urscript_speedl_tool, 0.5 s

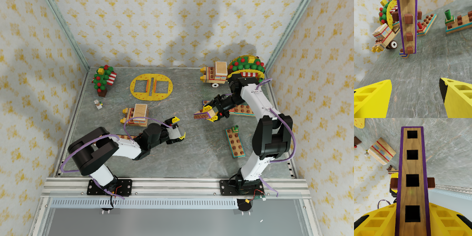R 143 768 456, -76 63 -13, 54 52 -66, 31. L 22 840 426, 77 27 58, 41 48 -77, 61. Camera 954, 1 87 49, 100 -1 0

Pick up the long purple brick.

speedl(in_tool([0.012, 0.000, 0.040, 0.07, -0.18, 0.09]), a=5) # right
rq_move(255) # right
speedl(in_tool([0.002, -0.001, 0.000, 0.00, 0.01, 0.00]), a=5) # left
rq_move(85) # left
